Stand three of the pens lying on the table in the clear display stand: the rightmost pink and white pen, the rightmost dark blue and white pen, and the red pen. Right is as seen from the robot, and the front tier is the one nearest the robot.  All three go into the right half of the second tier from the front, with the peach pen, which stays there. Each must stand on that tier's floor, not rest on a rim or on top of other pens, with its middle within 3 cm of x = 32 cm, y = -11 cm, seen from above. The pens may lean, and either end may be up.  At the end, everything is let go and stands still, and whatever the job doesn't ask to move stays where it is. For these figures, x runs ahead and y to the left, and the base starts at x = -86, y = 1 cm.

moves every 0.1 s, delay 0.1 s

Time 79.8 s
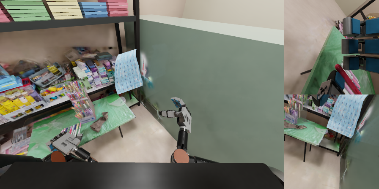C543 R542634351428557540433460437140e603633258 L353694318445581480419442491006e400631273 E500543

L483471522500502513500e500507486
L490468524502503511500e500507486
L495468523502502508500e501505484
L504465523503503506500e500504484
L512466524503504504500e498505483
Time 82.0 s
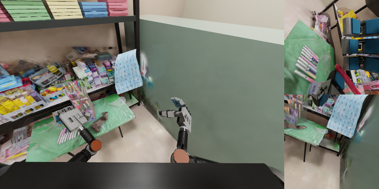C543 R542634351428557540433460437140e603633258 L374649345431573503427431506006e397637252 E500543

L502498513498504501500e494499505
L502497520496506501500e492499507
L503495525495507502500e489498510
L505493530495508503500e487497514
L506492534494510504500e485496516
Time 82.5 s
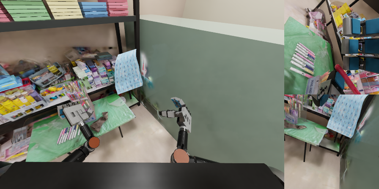C543 R542634351428557540433460437140e603633258 L376648357430571505431430520006e392636256 E500543

L507491537492511506500e483495516
L509489539492512507500e482493518
L511487540492514508500e479492520
L512486540491514509500e477490520
L512486539490514511500e477488522
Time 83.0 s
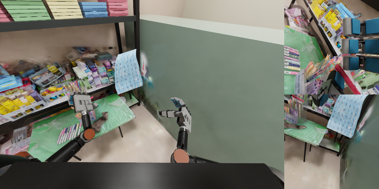C543 R542634351428557540433460437140e603633258 L382643379422562512450428548006e382632266 E500543

L513485537490515513500e475486521
L513484534490516514500e474484521
L512484531490516515500e473481520
L510485528489515517500e474479520
L508487524489515518500e474477519
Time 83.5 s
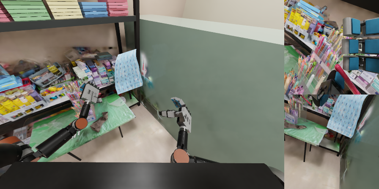C543 R542634351428557540433460437140e603633258 L389637395414544524485431571006e370624276 E500543

L507488520490515518500e474476517
L504489515490515519500e475475515
L501490511490514519500e474474513
L498491507490513518500e476473511
L496493503490513517500e476473509
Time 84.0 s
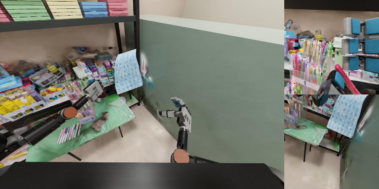C543 R542634351428557540433460437140e603633258 L392632404412517545534454582006e355609285 E500543

L493495500490513517500e477473506
L491496497490512517500e479475504
L486493495492511517500e480475502
L486496492492510514500e481476500
L487497490492509513500e484477499
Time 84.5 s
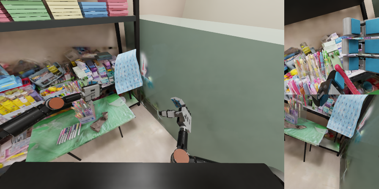C543 R542634351428557540433460437140e603633258 L387630402423501563563485576006e344596287 E500543

L487497489492509512500e485479499
L486497489493508510500e487482498
L487498489494506508500e489485497
L490498490495505507500e491487497
L492498492496504505500e493489498
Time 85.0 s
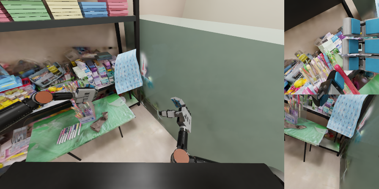C543 R542634351428557540433460437140e603633258 L381630395433496574574508567006e337587286 E500543

L493498495497503503500e495492498
L496499497499502502500e497496499
L498499499e499499500
hold
hold
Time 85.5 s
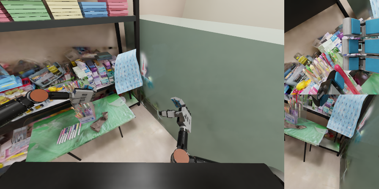C543 R542634351428557540433460437140e603633258 L379629394436496576576511564006e335584285 E500543

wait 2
L499504504
L497508508
L497508508
L499510505
L500513502
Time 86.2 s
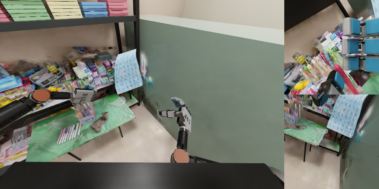C543 R542634351428557540433460437140e603633258 L378633397436496576576511564006e337587286 E500543

L500513501
L500513500
L500514500
L500514500
L500514500
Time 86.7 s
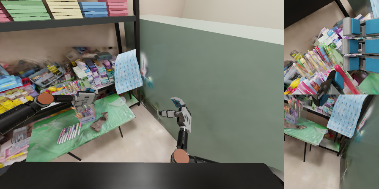C543 R542634351428557540433460437140e603633258 L378640397436496576576511564006e339591286 E500543

L500512500
L500512499
L500513499
L501513499
L501512499
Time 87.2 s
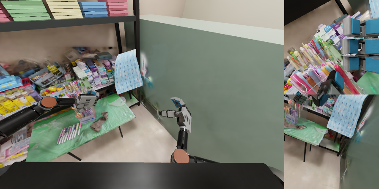C543 R542634351428557540433460437140e603633258 L378647397436496576576511564006e341596285 E500543

L500510499
L500509500
L501508500
L501507499
L500507499
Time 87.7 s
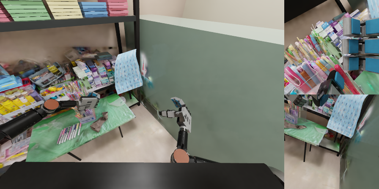C543 R542634351428557540433460437140e603633258 L378652397436496576576511564006e343598285 E500543

L500506500
L500506500
L500505500
L500505500
L501504500
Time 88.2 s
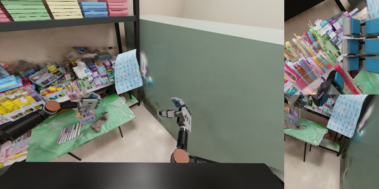C543 R542634351428557540433460437140e603633258 L378655397436496576576511564006e344601284 E500543

L501504499
L500503500
L500503500
L500503500
L500502500
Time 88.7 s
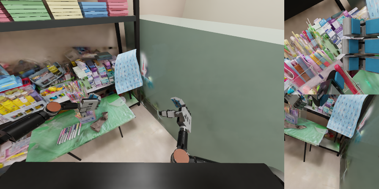C543 R542634351428557540433460437140e603633258 L378657397436496576576511564006e345602284 E500543

L500502500
L500502500
L500502499
L500502500
L500502500
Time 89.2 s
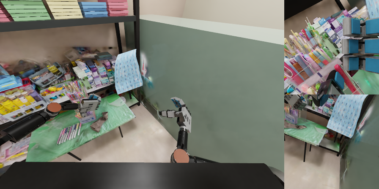C543 R542634351428557540433460437140e603633258 L378658397436496576576511564006e345603284 E500543

L500502500
L500502500
L500502500
L500503500
hold
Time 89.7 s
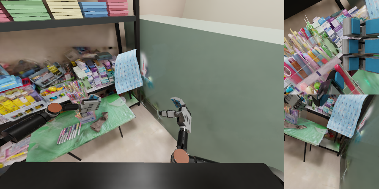C543 R542634351428557540433460437140e603633258 L378659397436496576576511564006e346603284 E500543

hold
hold
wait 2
L500499500500500500516
L500499500500500500516
L500500500500500500506
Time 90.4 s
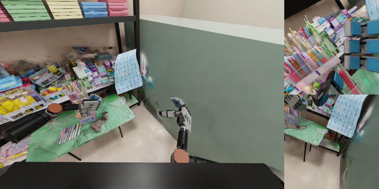C543 R542634351428557540433460437140e603633258 L378660397436496576576511564017e346603284 E500543

hold
hold
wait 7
L502494498
L503488497
L502486497
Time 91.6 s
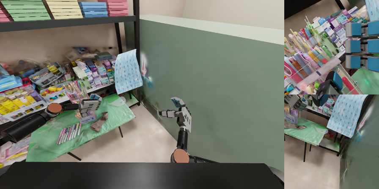C543 R542634351428557540433460437140e603633258 L379657396435496576576511565018e345602284 E500543

L502488497
L504489496
L505490494
L505490493
L505490494
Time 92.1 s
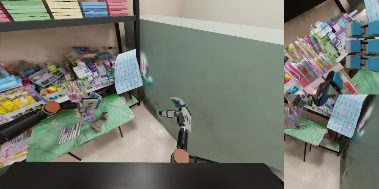C543 R542634351428557540433460437140e603633258 L381652393435496576575511565018e341598284 E500543

L506491494
L507492492
L507491492
L506492493
L504494495
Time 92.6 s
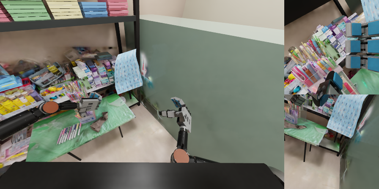C543 R542634351428557540433460437140e603633258 L384648389435496576575511565018e338594283 E500543

L503496497
L502497497
L502498497
L502498498
L502498498
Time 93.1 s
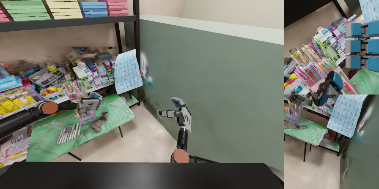C543 R542634351428557540433460437140e603633258 L386646387435496576576511564018e337592283 E500543

L502498498
L501498498
L501498499
L501499499
L501499498
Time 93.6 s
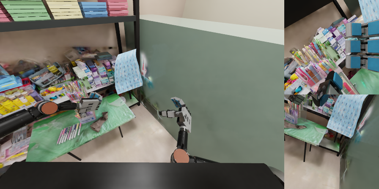C543 R542634351428557540433460437140e603633258 L387645386435496576576511564018e337591283 E500543

L501498498
L502498499
L502499499
L501499498
L501498498
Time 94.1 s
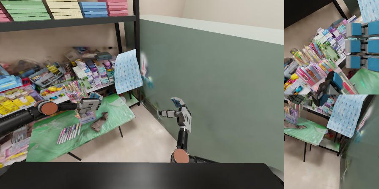C543 R542634351428557540433460437140e603633258 L387645385436496576576511564018e336590283 E500543

L501498499
L501499499
hold
hold
hold
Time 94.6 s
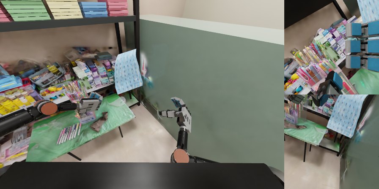C543 R542634351428557540433460437140e603633258 L388644385436496576576511564018e336590283 E500543

hold
L501500499500499499500e501500501
L505504498500498497500e502503500
L509508496499497493500e503507499
L513512493499494488500e504512497
L516516491499492485500e505516495
L519520488498491482500e506519493
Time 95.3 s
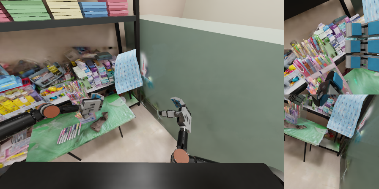C543 R542634351428557540433460437140e603633258 L393649382429509570570499571018e338595282 E500543

L521522486497489479500e506521491
L521523483497488477500e507523489
L521523480497486475500e507524486
L521525477496484472500e508526483
L519524476495483472500e510527480
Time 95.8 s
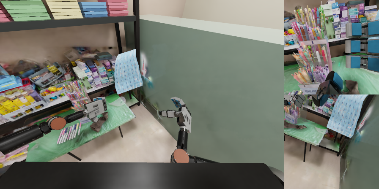C543 R542634351428557540433460437140e603633258 L403660374426543552547478585018e341606276 E500543

L516525474494482471500e509526478
L513523473495481470500e509525475
L508521472496480470500e509524472
L504520470496478471500e510522470
L500519470496478473500e511520470
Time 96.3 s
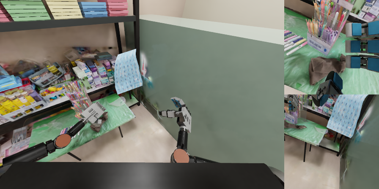C543 R542634351428557540433460437140e603633258 L409673359453587518489474596018e347621261 E500543

L495517469497478473500e510518468
L490516469498477475500e510515468
L487515469498478478500e510513469
L485513468499479480500e509511469
L483511469500479483500e509508471
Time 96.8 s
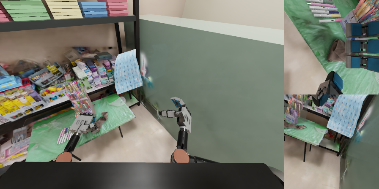C543 R542634351428557540433460437140e603633258 L403681342493600504441493581018e352629245 E500543

L483510471500481485500e508506474
L483508473500483487500e507504476
L484506476500485491500e506503479
L487504480501488493500e505502484
L491502486501492495500e503501488
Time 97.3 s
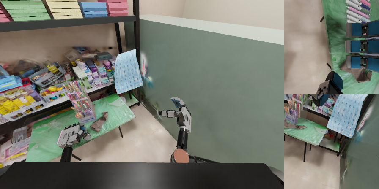C543 R542634351428557540433460437140e603633258 L394685329512599505420507560018e356632233 E500543

L495501492501496497500e502500493
L499499497e500500498
hold
hold
hold
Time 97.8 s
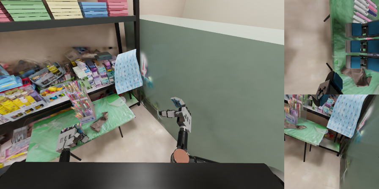C543 R542634351428557540433460437140e603633258 L392686326516599507417510555018e356632231 E500543

hold
L498501506500500500540
L496504511500500500540
L495504512500499500540
L494504511500499500540
L496503509500500500540
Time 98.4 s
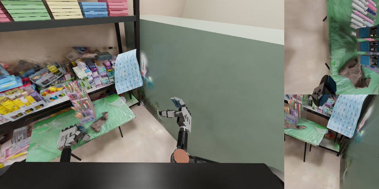C543 R542634351428557540433460437140e603633258 L390687331516599507417510555088e357632233 E500543

L497506508500500500540
L496509508501500500538
L496509509500500500521
L496509509500500500507
L497506507
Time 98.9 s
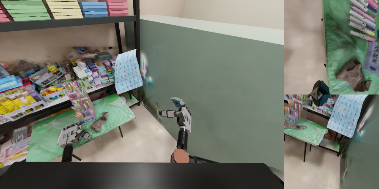C543 R542634351428557540433460437140e603633258 L388692336516598507417510555140e358633236 E500543

L498508505
L498510504
L498510504
L499509503
L499508503
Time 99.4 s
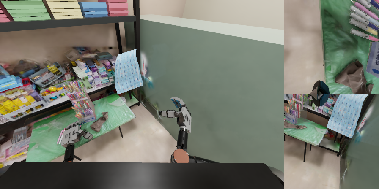C543 R542634351428557540433460437140e603633258 L387697338516598507417510555140e360633239 E500543

L499507503
L499506502
L499506501
L500506501
L500505501
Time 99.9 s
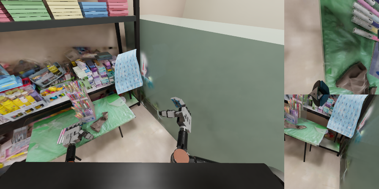C543 R542634351428557540433460437140e603633258 L386701339516598507417510555140e362634240 E500543

L500504500
L500504500
L500504501
L500503501
L500502500
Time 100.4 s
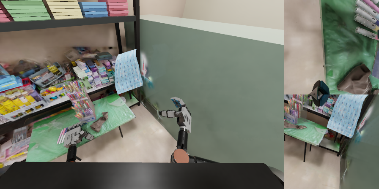C543 R542634351428557540433460437140e603633258 L386703339516598507417510555140e363634241 E500543

L500502500
L500502501
L500502501
L500502500
L500502500
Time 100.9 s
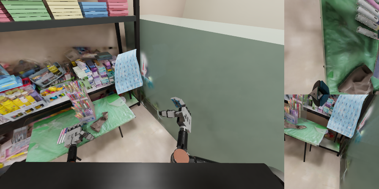C543 R542634351428557540433460437140e603633258 L386705339516598507417510555140e364635241 E500543

L500502501
L500502501
hold
L500500500
L500501500
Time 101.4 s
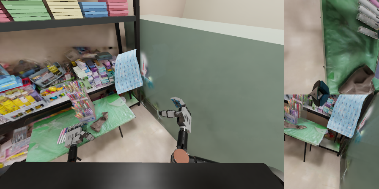C543 R542634351428557540433460437140e603633258 L386706339516598507417510555140e364635242 E500543

L500502500
L500502500
L500502500
hold
hold
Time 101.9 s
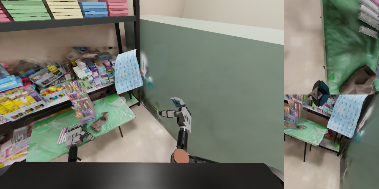C543 R542634351428557540433460437140e603633258 L386707339516598507417510555140e365635242 E500543

hold
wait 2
L502500500500500500473
L503500501500500500473
L504500495
L505500488
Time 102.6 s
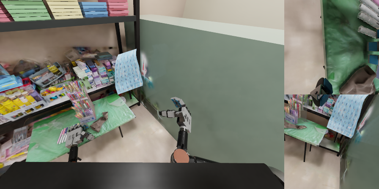C543 R542634351428557540433460437140e603633258 L387707339516598507417509555116e365635242 E500543

L505501486
L504501488
L503501488
L504501487
L505501486
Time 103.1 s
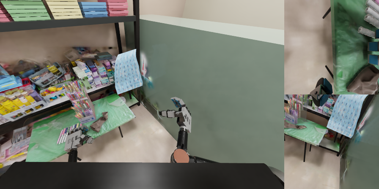C543 R542634351428557540433460437140e603633258 L389707332516598507417509555116e365635238 E500543

L504501488
L504501488
L504501486
L504501486
L504501488
